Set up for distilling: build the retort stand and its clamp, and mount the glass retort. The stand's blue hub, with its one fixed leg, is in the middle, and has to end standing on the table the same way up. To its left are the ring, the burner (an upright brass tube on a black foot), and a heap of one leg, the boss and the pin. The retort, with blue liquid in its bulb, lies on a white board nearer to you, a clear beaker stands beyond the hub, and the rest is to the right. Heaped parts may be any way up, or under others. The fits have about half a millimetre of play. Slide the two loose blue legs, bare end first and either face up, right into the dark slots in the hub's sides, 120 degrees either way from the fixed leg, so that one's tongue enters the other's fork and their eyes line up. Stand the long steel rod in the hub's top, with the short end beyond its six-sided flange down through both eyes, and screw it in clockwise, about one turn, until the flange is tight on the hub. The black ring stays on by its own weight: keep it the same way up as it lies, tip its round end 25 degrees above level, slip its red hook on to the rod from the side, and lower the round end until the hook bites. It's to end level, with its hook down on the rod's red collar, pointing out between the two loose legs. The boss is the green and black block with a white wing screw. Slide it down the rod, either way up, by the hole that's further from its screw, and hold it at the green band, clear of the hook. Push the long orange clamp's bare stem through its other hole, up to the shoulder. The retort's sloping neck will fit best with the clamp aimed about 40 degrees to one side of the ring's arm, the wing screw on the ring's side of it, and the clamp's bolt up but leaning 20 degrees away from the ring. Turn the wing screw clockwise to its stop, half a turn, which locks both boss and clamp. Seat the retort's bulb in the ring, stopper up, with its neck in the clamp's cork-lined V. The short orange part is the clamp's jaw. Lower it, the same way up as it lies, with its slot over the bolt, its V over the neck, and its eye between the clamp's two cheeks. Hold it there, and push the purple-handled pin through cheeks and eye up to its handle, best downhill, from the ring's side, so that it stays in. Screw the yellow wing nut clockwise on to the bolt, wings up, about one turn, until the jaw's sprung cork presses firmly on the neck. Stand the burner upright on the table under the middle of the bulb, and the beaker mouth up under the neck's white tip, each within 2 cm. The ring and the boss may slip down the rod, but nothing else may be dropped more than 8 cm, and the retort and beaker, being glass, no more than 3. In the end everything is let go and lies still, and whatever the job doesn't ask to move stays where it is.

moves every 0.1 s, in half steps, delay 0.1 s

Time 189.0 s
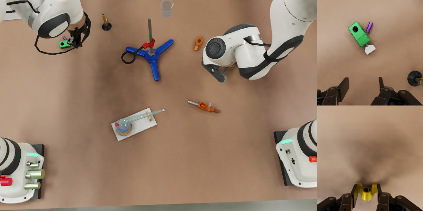C570 R581768401542585533435503576037e604612346 L414749416491598516532488594056e377608326

L467532526515448495500
L481526519512464496500
L485524519510468495500
L488522519510470495500
L487520520512470496500
